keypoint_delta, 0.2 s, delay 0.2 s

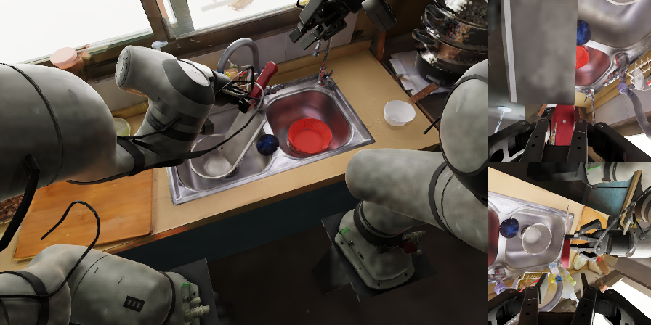R 94 403 559, -74 66 -12, -57 -71 -42, 49. L -31 530 508, 57 71 42, -60 1 80, 28. Camera 831, -8 86 50, 100 9 0

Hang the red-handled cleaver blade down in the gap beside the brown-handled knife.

R463531504 L500500500517500477484500522
